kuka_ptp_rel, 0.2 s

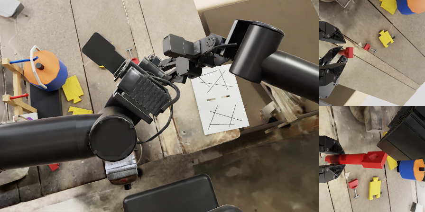R joints -71 -50 71 -105 -46 45 39, 494 -53 108, 15 63 -76, 98 -21 2, 20. L joints -107 28 -99 -125 164 -46 78, 472 -13 240, 49 -9 -86, 48 -80 36, 46. Camera 206 16 890, 24 -6 -97, -26 -97 0

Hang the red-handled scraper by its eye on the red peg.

R: GRIP(0.0)
L: PTP_REL {A1 -0.02, A2 0.07, A3 -0.11, A4 -0.24, A5 0.03, A6 -0.15, A7 -0.06}
L: GRIP(45.7)
